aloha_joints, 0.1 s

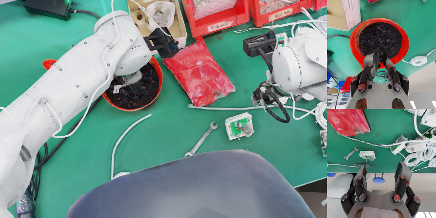R joints -31 -14 21 -120 -9 45 78, 297 -313 138, 0 0 -100, 1 -100 0, 83. L joints 8 -89 5 -58 16 -20 -75, 443 -11 102, 0 1 -100, -98 -20 0, 5. Camera 176 -13 1042, 18 -5 -98, -29 -96 0
[0.143, -1.552, 0.082, -1.020, 0.287, -0.342, -1.315, 0.04, -0.544, -0.244, 0.374, -2.101, -0.165, 0.778, 1.359, 0.69]

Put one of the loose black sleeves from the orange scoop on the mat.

[0.122, -1.539, 0.067, -1.053, 0.276, -0.334, -1.330, 0.00, -0.544, -0.244, 0.374, -2.101, -0.165, 0.778, 1.359, 0.70]
